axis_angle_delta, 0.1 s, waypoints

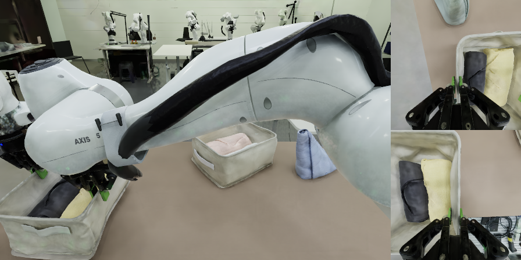R 311 236 144, 17 -1 -98, -5 -100 0, 23. L 388 439 146, 17 -2 -98, -6 -100 1, 12. Camera -101 -14 556, 88 1 -48, 0 -100 0

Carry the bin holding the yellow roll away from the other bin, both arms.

right position: -0.8 0.9 -1.3; rotation: 0.09 0.50 0.86 0.9; gripper: 0.0
left position: -0.7 0.9 -1.2; rotation: 0.96 -0.11 0.24 0.6; gripper: 0.0
